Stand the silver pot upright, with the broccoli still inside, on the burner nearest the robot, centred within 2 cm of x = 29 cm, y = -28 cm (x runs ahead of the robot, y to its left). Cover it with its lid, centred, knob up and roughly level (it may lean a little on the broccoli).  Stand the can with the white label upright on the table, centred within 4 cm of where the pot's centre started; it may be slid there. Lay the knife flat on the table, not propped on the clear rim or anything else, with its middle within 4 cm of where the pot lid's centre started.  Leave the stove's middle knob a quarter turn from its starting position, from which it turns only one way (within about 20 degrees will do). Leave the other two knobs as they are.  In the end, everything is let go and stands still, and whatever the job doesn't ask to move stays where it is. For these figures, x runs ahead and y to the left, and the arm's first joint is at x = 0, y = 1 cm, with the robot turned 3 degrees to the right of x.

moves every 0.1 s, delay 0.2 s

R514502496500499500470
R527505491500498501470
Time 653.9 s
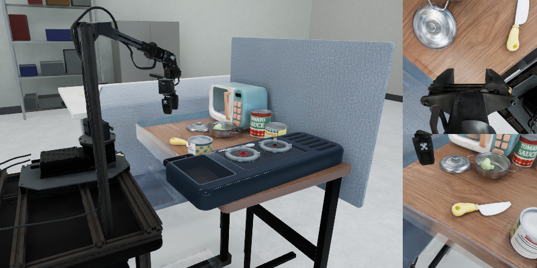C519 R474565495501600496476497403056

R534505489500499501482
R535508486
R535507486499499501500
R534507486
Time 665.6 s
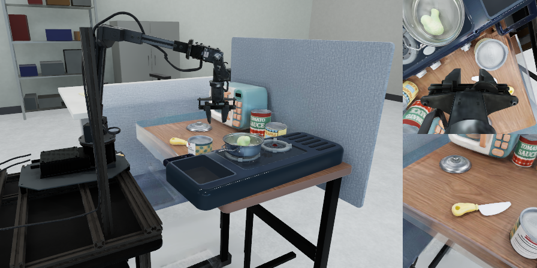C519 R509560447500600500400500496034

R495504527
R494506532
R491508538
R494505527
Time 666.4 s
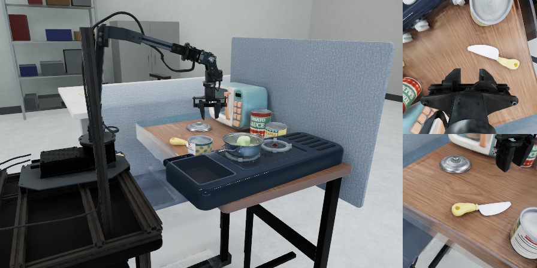C519 R505563470501600500400501496034

R493509527
R493508533
R492507540
R495505527
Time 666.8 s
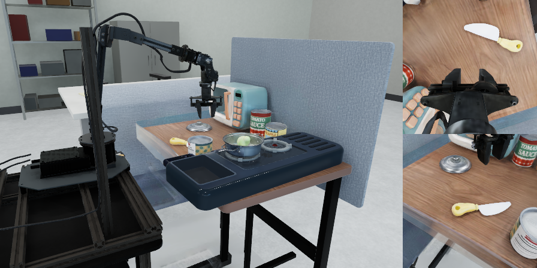C519 R502566481501600500400501496034

R495505526
R494506531
R496506525
R495506523
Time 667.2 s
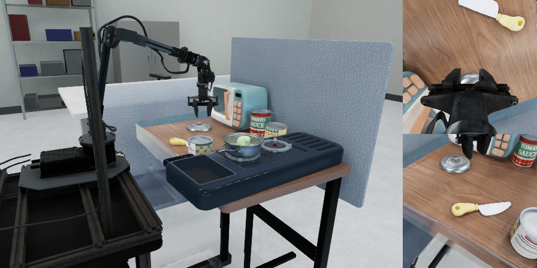C519 R500568492501600500400500496034

R496506522
R497504517
R497504516
R497505515
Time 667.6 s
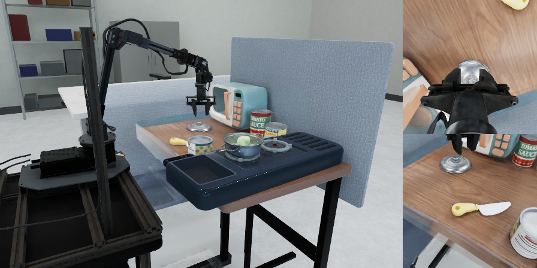C519 R499570500500600500400500494034

R498504511
R498504510
R499504511
R499503509
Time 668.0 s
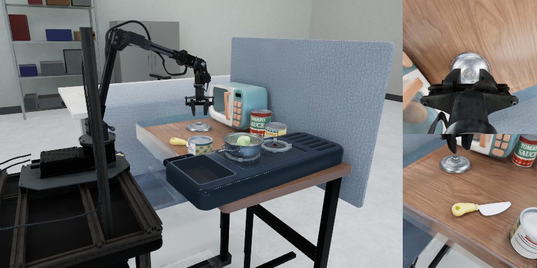C519 R498571504500600500400500494034

R499504509
R499505508
R499504507
R499505506
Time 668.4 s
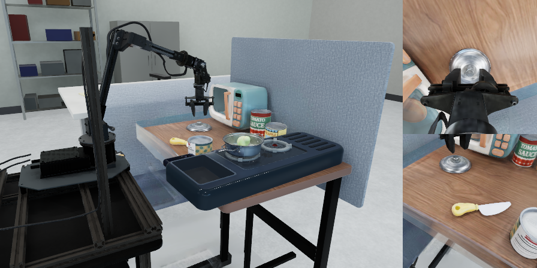C519 R498572506500600500400500494034

R499507505
R498507505
R499505504
R499503503
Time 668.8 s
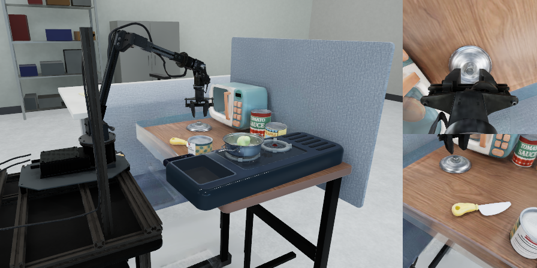C519 R498573508501600500400501494034

R499502502
R499502502
R499502503
R499501502
hold
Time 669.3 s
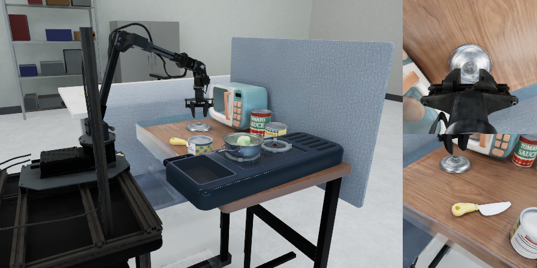C519 R497573508501600500400501494034

hold
hold
R501509499
R501517497
R500518497
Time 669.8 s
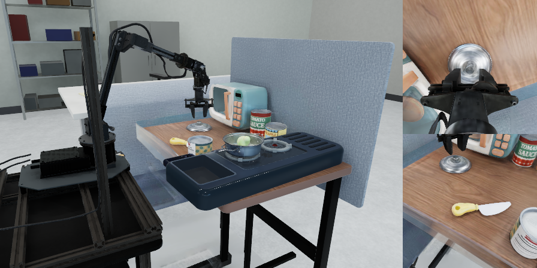C519 R498574509502600501400502494034

R499514497
R500506498499500500467
R500502498499500500467
R500501497500500500480
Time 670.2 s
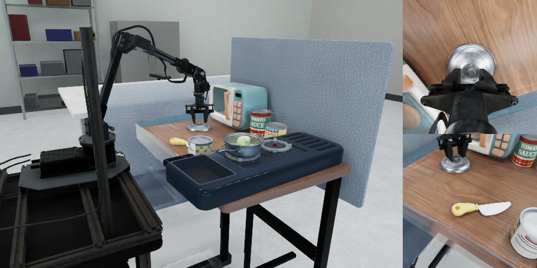C519 R498579509502600501400502494027

R500501498500500500485
R500501498499500500485
R500501498499500500485
R501491498
R501482498
R501474500
R501470501
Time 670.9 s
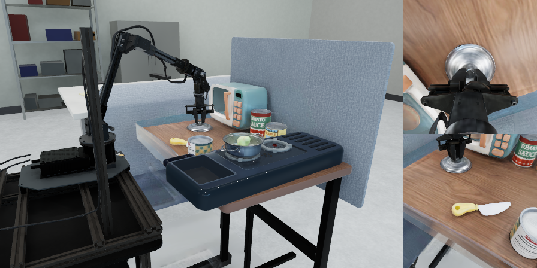C519 R497579509501600500400501494016

R503476503
R502487502
R501494501
R502495500
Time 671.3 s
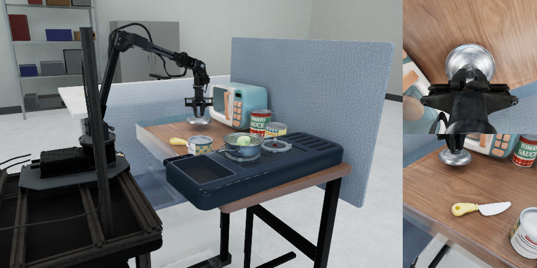C519 R497573508500600500400500494016

R502495500
R501495501
R501495501
R501496501
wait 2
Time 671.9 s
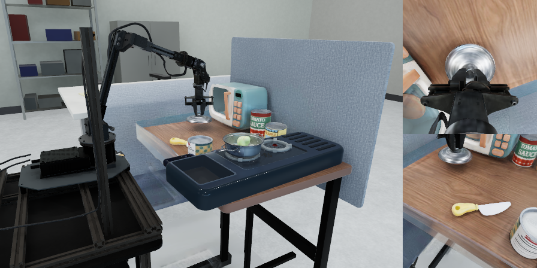C519 R497572509501600500400501494016

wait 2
R504497486500507500490
R509494471501515500490
R507495477501512500490
R508496475500510501490
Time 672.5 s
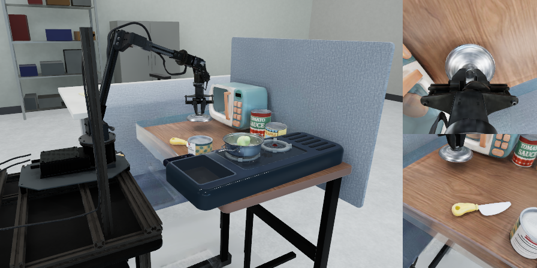C519 R498570507502600501400502499016

R509494469499511501490
R509492465499512500490
R507496474500509500490
R508495475500509501490
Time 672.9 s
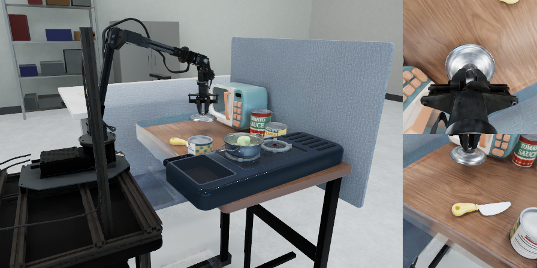C519 R502567496502600501401502514016

R510492470499511501490
R512489465499513501490
R509493474500510500490
R509493475500509500490
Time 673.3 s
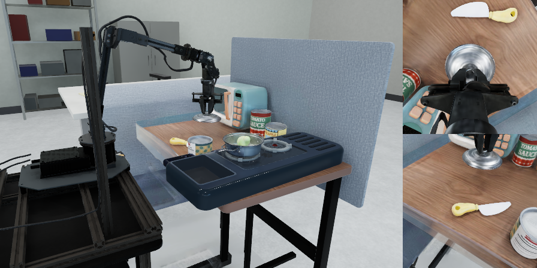C519 R504564485501600500404501527016

R511490470500510500490
R513489465500513500490
R510492474501510499490
R510496474500509500490
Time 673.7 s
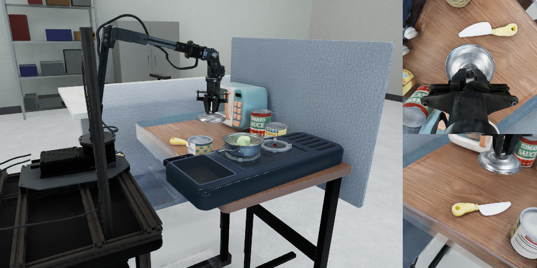C519 R508560475500600500408500540016

R511497469500511500490
R513496464500513500490
R509500474500509501490
R510499475500509501490
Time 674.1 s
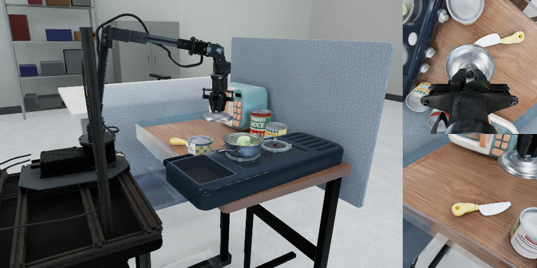C519 R512557464503600501415502552016

R511499470500511502490
R512498464500512501490
R509500472500509501490
R509502473500509501490
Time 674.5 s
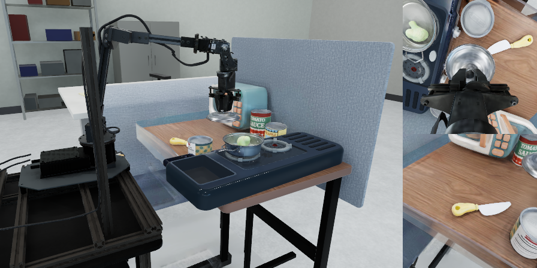C519 R515554453503600500422502563016

R511502469500511502490
R512502463500513502490
R509504472500510501490
R509506473500510501490
